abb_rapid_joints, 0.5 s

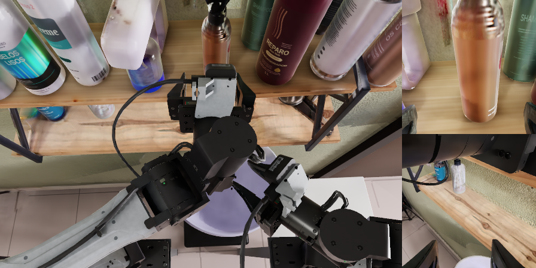R joints 78 31 46 -34 29 10, 129 -30 303, 65 70 -29, 73 -68 0, 45. L joints -59 66 62 -11 -56 -13, 287 28 359, 99 -2 -15, -2 -100 0, 91. Camera 12 50 783, 38 -1 -93, -2 -100 0
T_ROB_R: MoveAbsJ [77.7,30.8,45.5,-34.2,29.4,9.7], vmax, fine, tool0;
T_ROB_R: g_MoveTo 45.0;
T_ROB_L: MoveAbsJ [-58.8,65.8,61.7,-11.4,-56.5,-13.2], vmax, fine, tool0;
T_ROB_L: g_MoveTo 90.6;

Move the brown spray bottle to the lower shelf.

T_ROB_R: g_MoveTo 45.3;
T_ROB_L: MoveAbsJ [-45.3,72.6,63.0,-1.9,-39.4,-6.3], vmax, fine, tool0;
T_ROB_L: g_MoveTo 89.8;
